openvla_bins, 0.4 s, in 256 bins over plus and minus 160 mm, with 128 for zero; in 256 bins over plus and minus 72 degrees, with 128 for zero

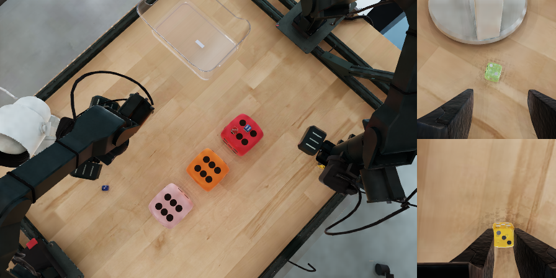R 289 62 667, -9 29 95, -84 -54 8, 13. L -303 -6 665, -65 -5 76, 24 -96 14, 37. Camera 705, 0 -15 -99

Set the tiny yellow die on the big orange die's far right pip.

56 121 99 128 129 137 0 128 128 128 128 128 128 115
